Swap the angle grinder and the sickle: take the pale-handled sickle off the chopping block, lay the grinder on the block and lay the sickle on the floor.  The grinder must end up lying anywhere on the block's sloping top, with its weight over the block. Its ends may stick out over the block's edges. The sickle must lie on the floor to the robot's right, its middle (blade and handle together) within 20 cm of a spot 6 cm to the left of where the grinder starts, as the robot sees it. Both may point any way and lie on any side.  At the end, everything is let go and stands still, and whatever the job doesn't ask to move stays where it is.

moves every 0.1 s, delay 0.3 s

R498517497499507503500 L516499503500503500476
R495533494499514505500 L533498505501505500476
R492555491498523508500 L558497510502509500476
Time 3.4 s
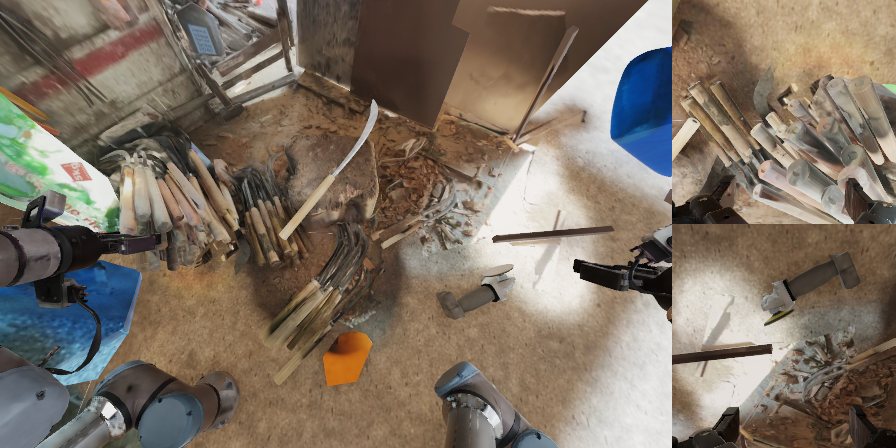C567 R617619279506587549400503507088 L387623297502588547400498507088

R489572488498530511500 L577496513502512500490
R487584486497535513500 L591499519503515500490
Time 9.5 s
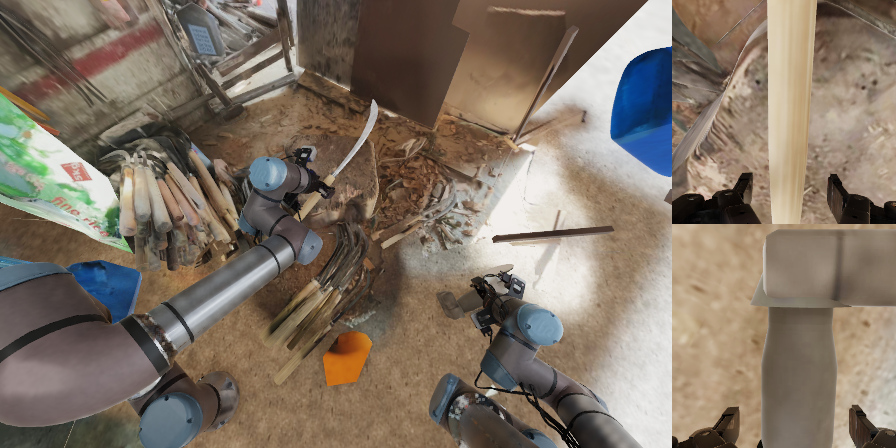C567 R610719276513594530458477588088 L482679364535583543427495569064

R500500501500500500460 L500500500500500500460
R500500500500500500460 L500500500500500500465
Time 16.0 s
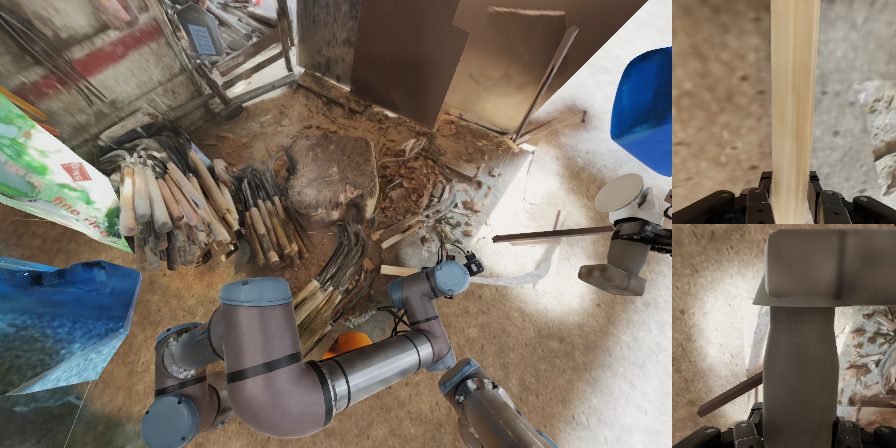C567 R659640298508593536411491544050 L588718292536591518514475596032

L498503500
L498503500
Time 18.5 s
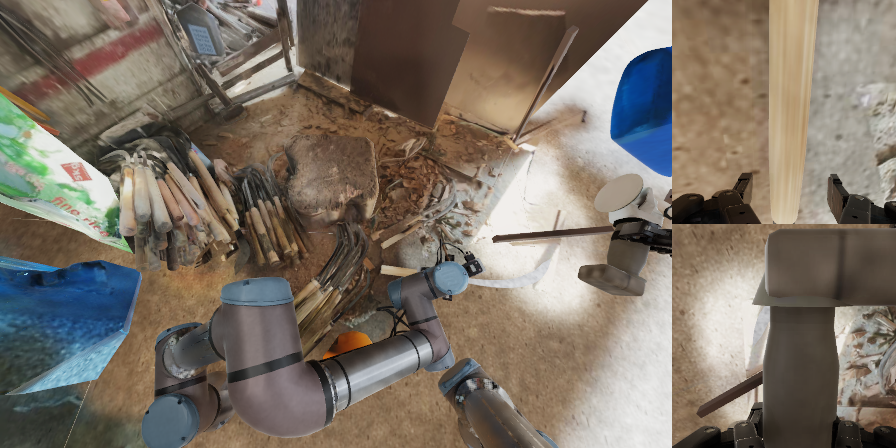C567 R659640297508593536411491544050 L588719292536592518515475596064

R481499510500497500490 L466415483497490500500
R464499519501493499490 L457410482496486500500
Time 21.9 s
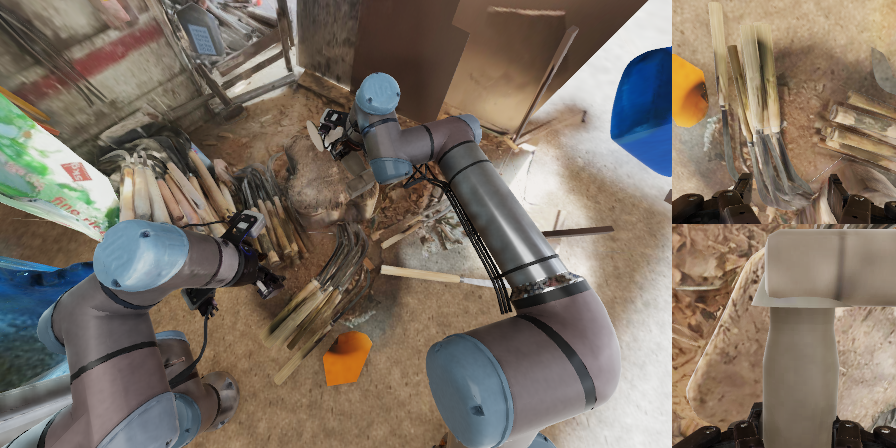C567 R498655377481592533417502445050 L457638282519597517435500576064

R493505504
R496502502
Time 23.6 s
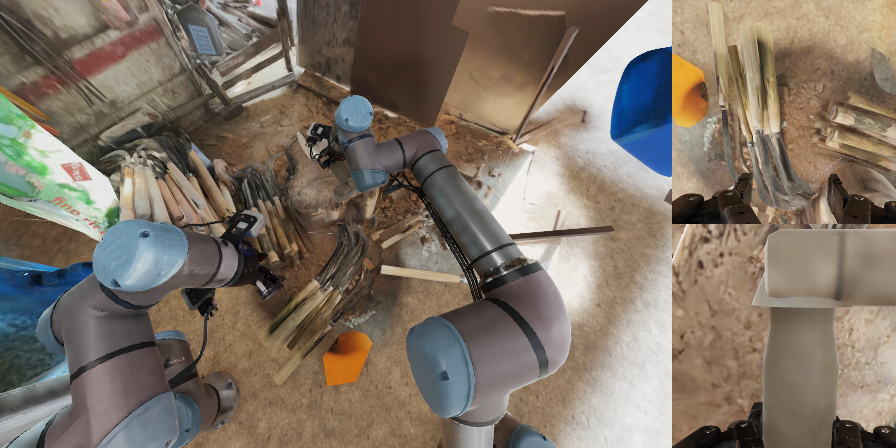C567 R489668380481592534417503445050 L457638282519597517434500575064

R500503500
hold
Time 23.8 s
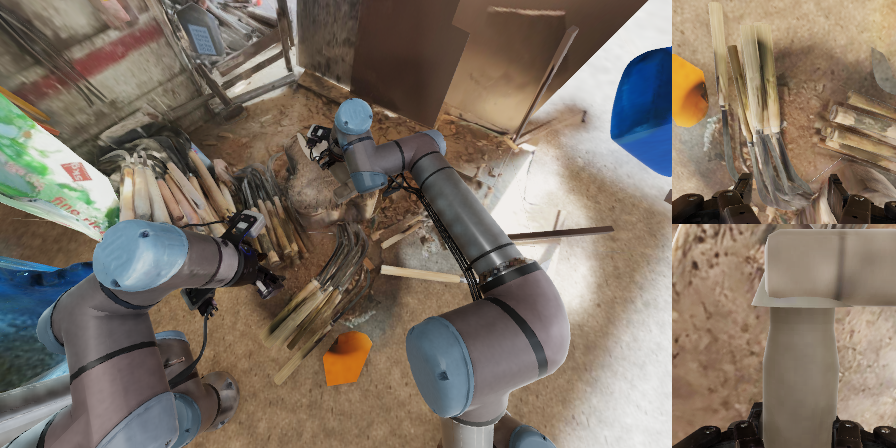C567 R489670380481592534417503445050 L457638282519597517434500575064

hold
hold
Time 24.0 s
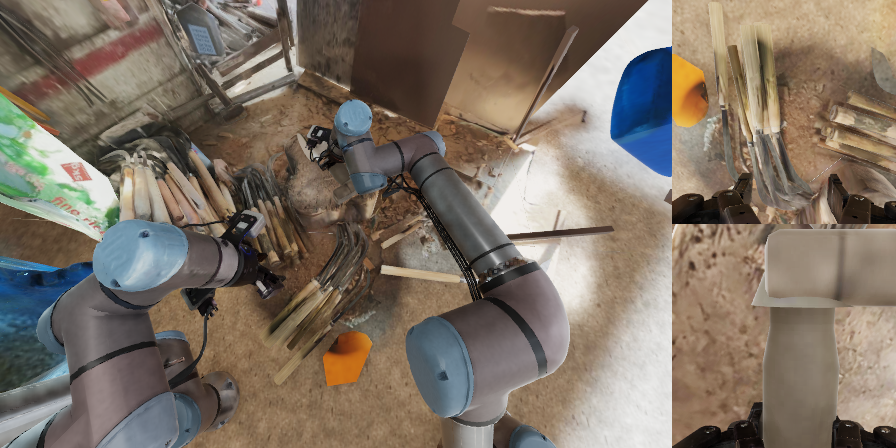C567 R489670380481592534416503445050 L457638282519597517434500575064

hold
R500500500500500500538
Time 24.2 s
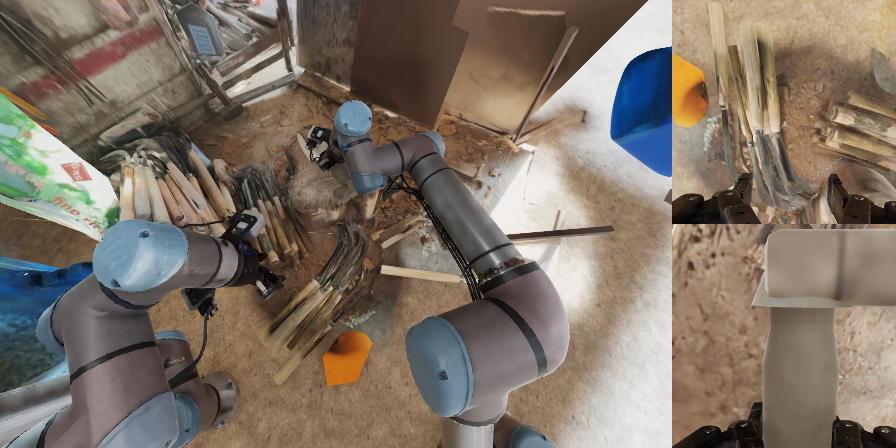C567 R489671380481592534416503445050 L457638282519597517434500575064

R500500500500500500538
R500500500500500500538
R500500500500500500538
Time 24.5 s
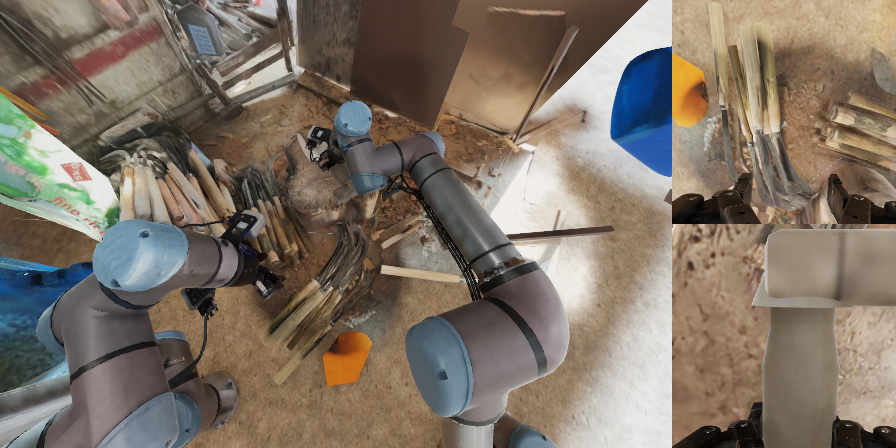C567 R489671380481592534416503445050 L457638282519597517434500575064

R500500500500500500537
R500501499499500500523
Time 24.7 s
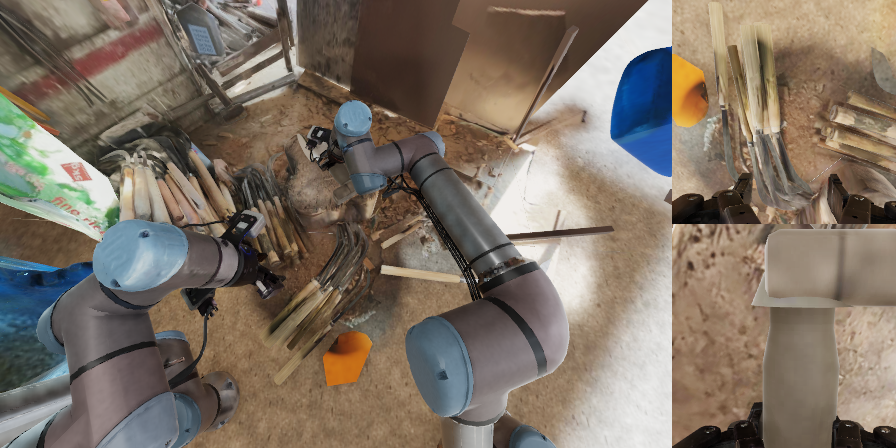C567 R489671380481592534416503445050 L457638282519597517434500575064

R500501499499500500509
hold
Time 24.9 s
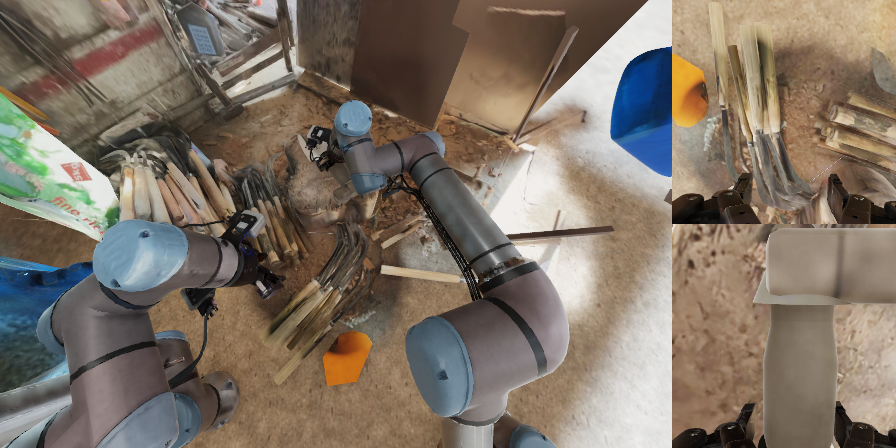C567 R489670380481592534416503445071 L457638282519597517434500575064

hold
hold
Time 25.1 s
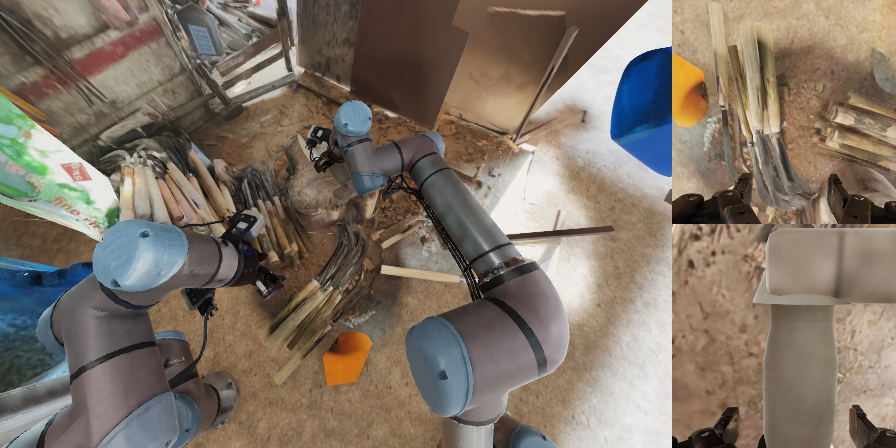C567 R489670380481592534416503445088 L457638282519597517434500575064

hold
hold
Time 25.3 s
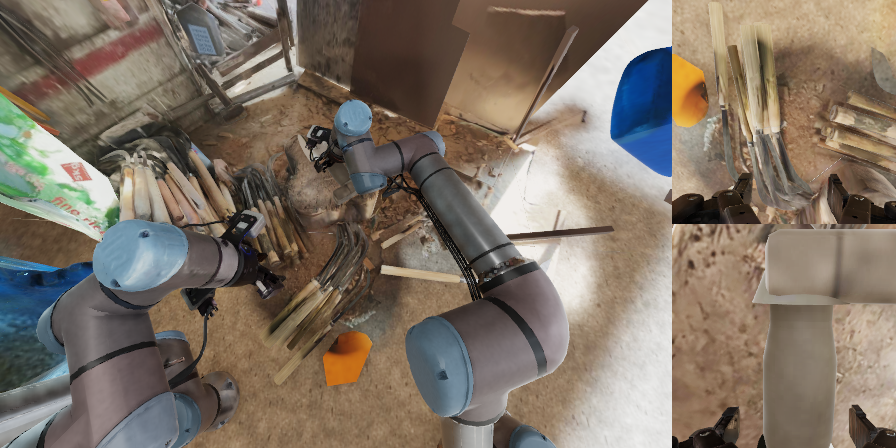C567 R489670380481592534416503445088 L457638282519597517434500575064

hold
hold
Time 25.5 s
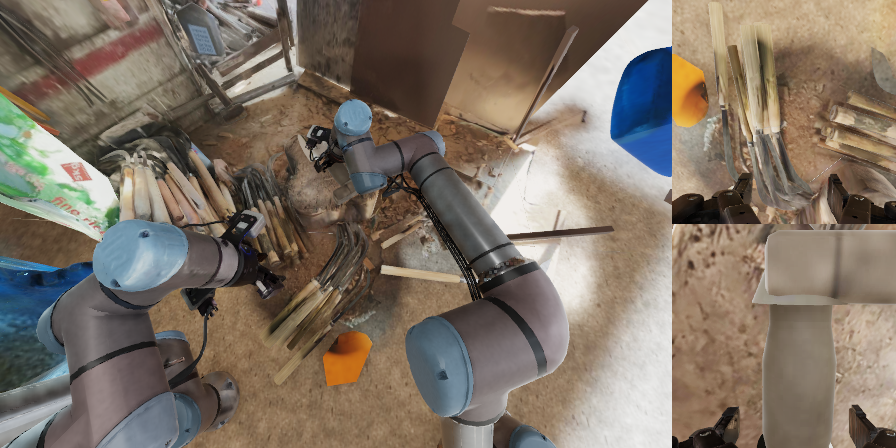C567 R489670380481592534416503445088 L457638282519597517434500575064

R503491497
R505482493
R508466488
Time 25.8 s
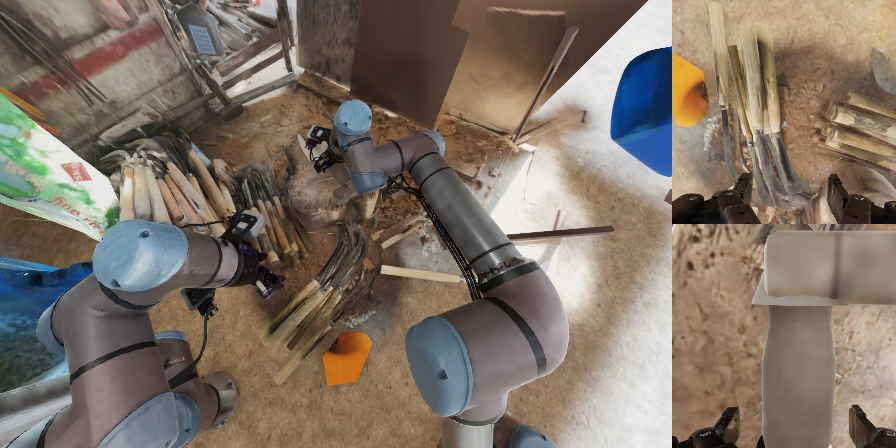C567 R489670380481592533416502445088 L457638282519597517434500575064

R510451483
R516439476
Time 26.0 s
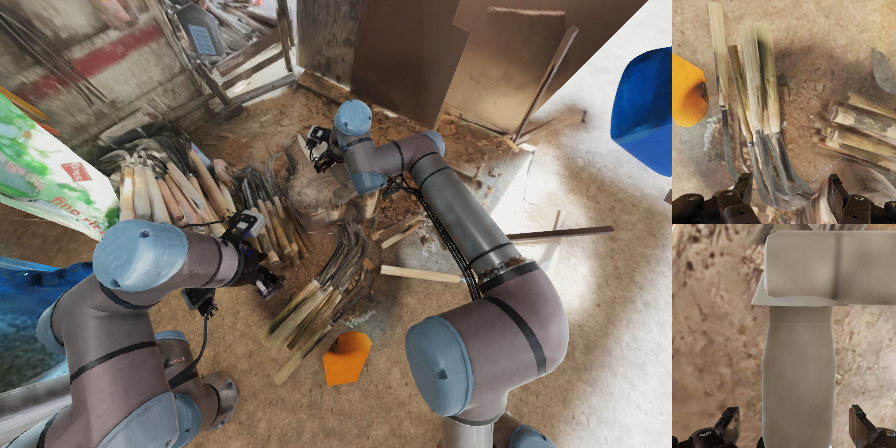C567 R489671379481592533416502445088 L457638282519597517434500575064

R522430470
R533431463
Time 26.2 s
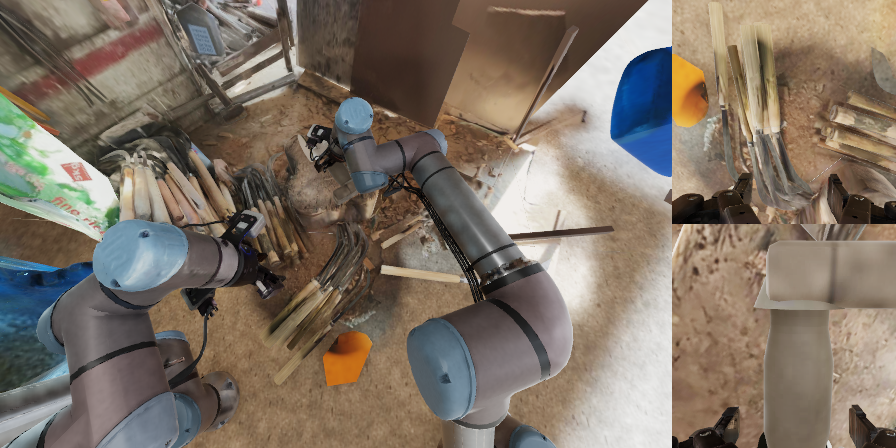C567 R490668378481592533416502445088 L457638282519597517434500575064

R543436458
R548447457
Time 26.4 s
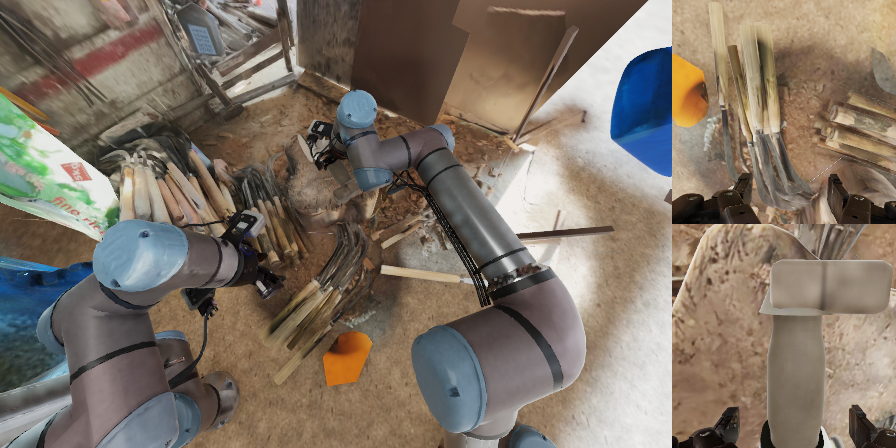C567 R491661376481592533416502445088 L457638282519597517434500575064

R549457458
R545467463
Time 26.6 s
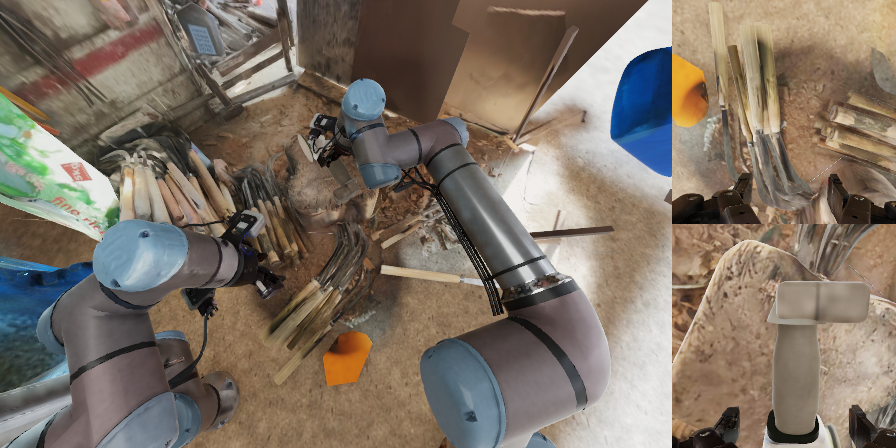C567 R494653372481592533416502445088 L457638282519597517434500575064

R541474467
R530482476
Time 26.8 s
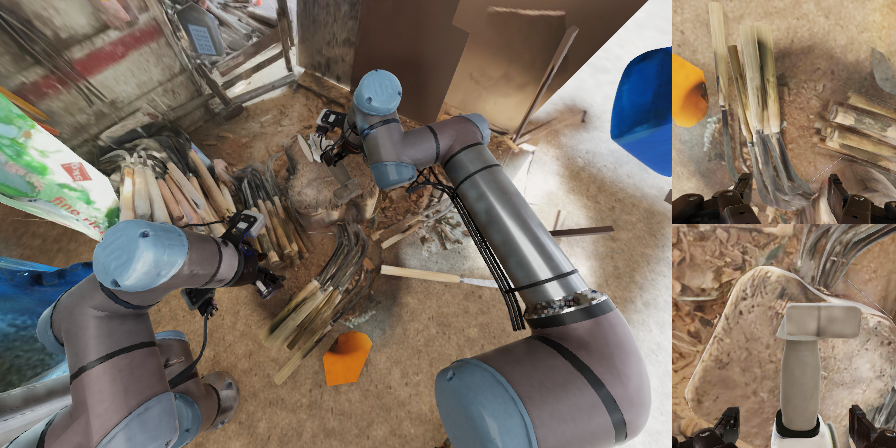C567 R500646367481592533416502445088 L457638282519597517434500575064

R520488484
R511492491
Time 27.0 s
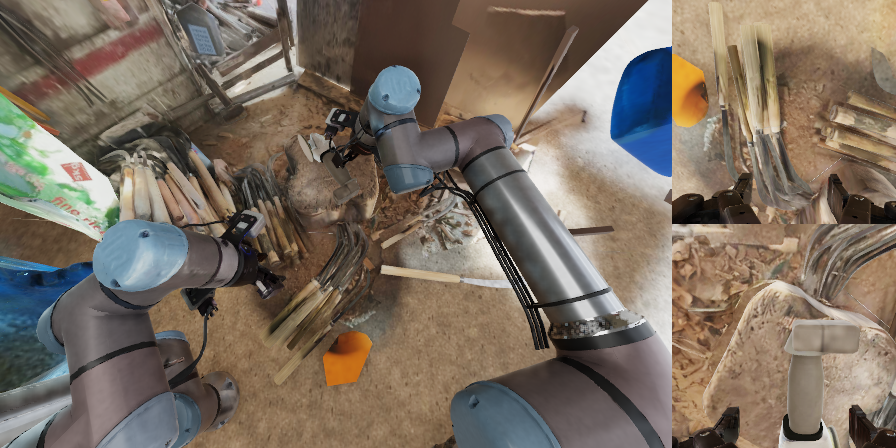C567 R506642362481592533416502445088 L457638282519597517434500575064

R506495495
R503496497
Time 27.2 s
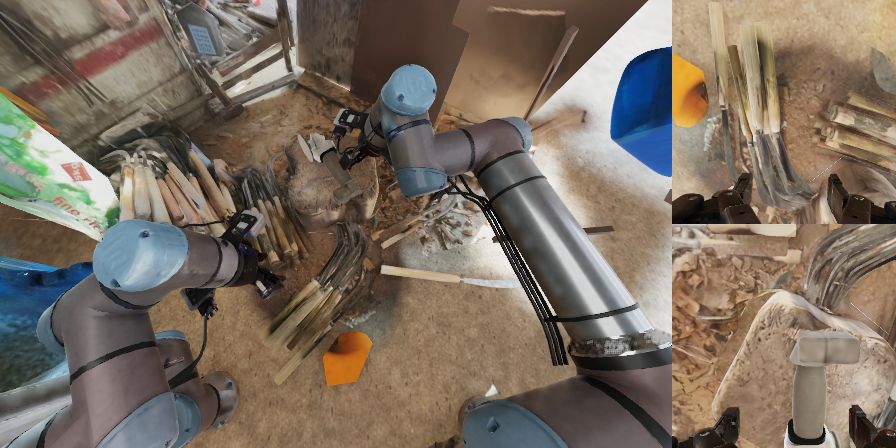C567 R510640359481592533416502445088 L457638282519597517434500575064

R502497498
R501497499
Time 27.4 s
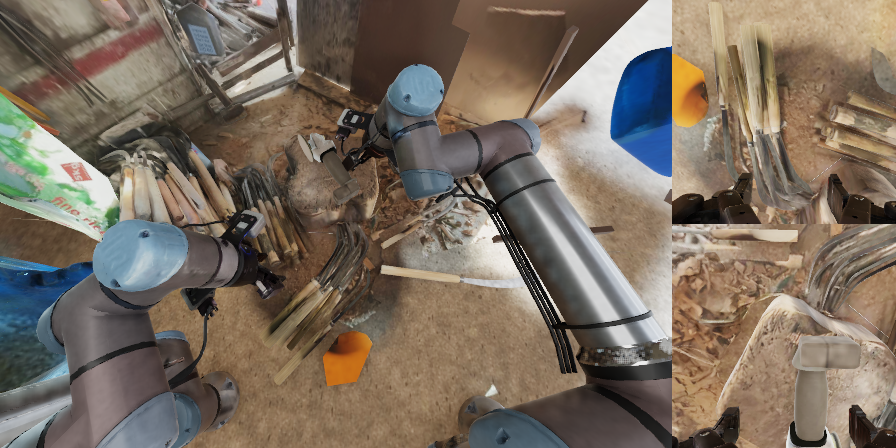C567 R511639358481592533416502445088 L457638282519597517434500575064

R501498499
R500498499
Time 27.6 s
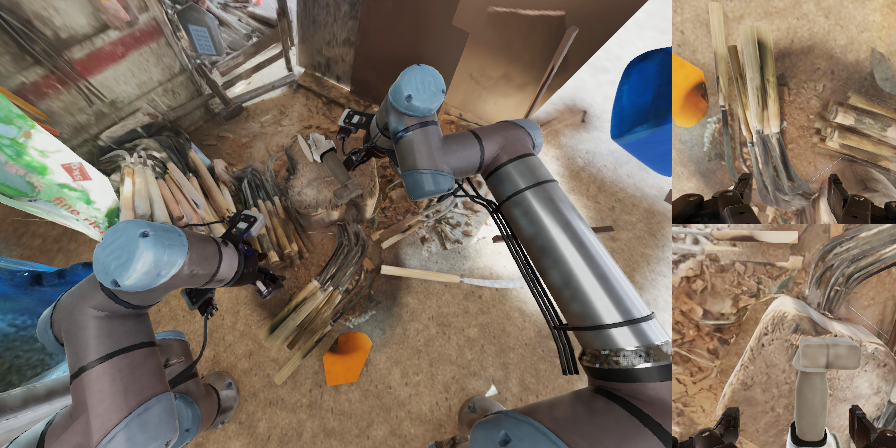C567 R512639358481592533416502445088 L457638282519597517434500575064

hold
hold
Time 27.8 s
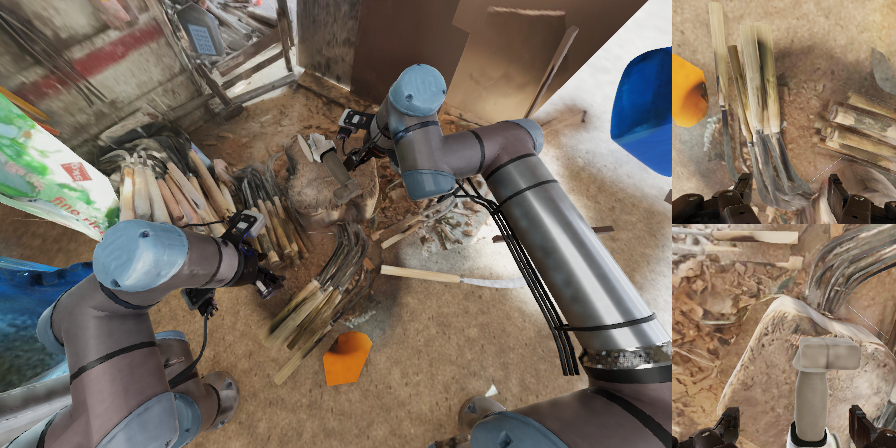C567 R512639358481592533416502445088 L457638282519597517434500575064

hold
hold
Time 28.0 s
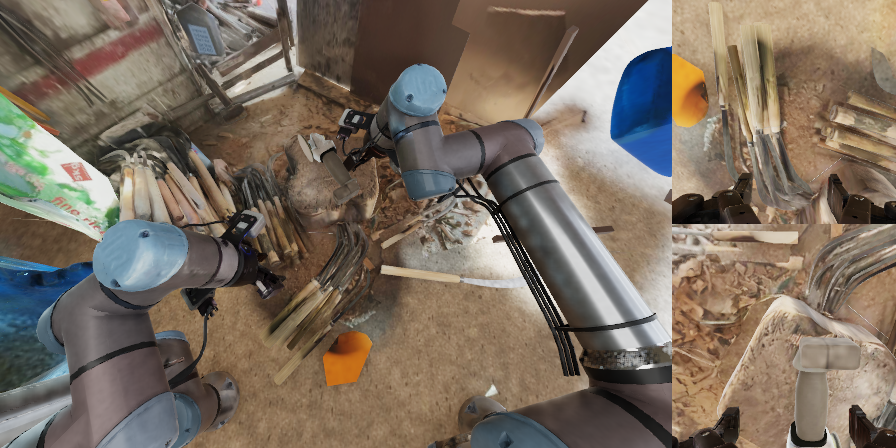C567 R512638358481592533416502445088 L457638282519597517434500575064

hold
hold
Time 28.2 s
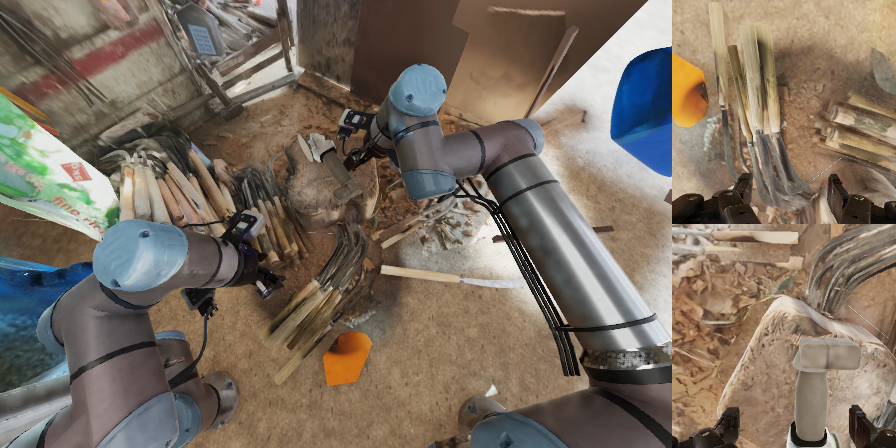C567 R512638358481592533416502445088 L457638282519597517434500575064

hold
hold
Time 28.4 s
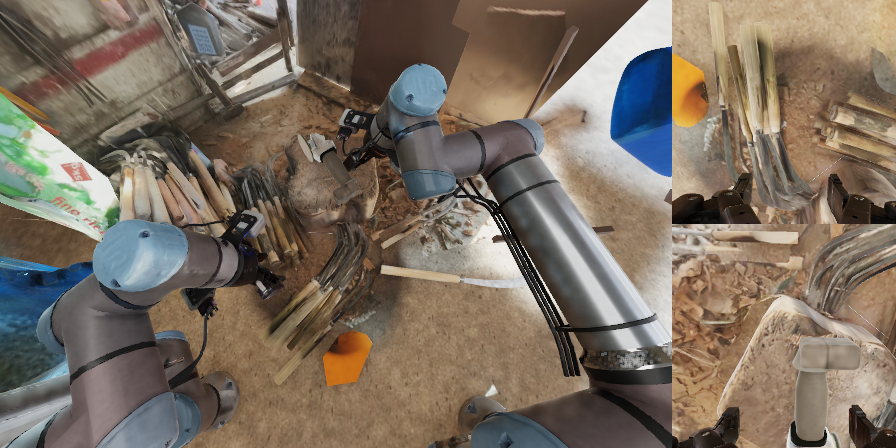C567 R512638358481592533416502445088 L457638282519597517434500575064

hold
hold
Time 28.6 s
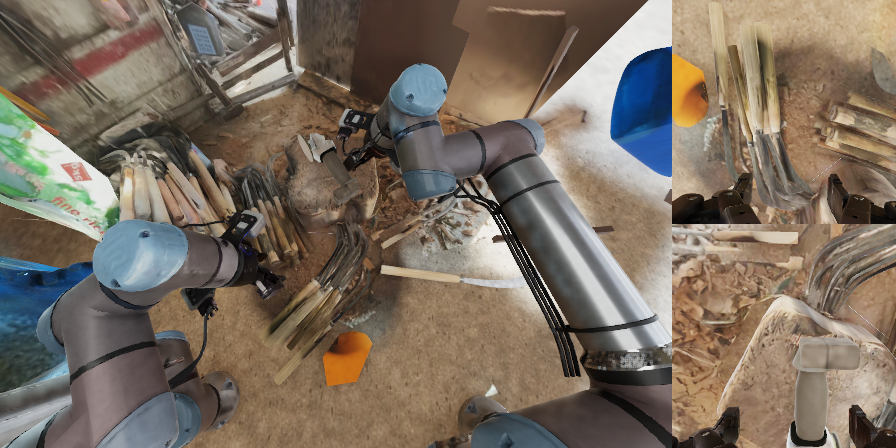C567 R512638357481592533416502445088 L457638282519597517434500575064

done
